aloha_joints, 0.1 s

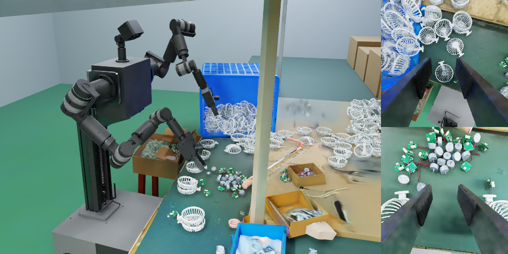R joints 139 -94 19 90 15 -92 -118, 461 -110 84, 55 10 -83, 22 -98 2, 37. L joints -64 93 57 -118 -123 43 -98, 406 287 227, 35 26 -90, 41 -91 -11, 35. Camera 959 -1611 856, -33 88 -34, 94 35 0
[-1.123, 1.625, 1.001, -2.068, -2.141, 0.745, -1.709, 0.40, 2.426, -1.634, 0.332, 1.562, 0.268, -1.607, -2.066, 0.43]

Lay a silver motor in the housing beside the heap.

[-1.123, 1.625, 1.001, -2.068, -2.141, 0.745, -1.709, 0.38, 2.560, -1.698, 0.240, 1.381, 0.451, -1.470, -2.090, 0.43]
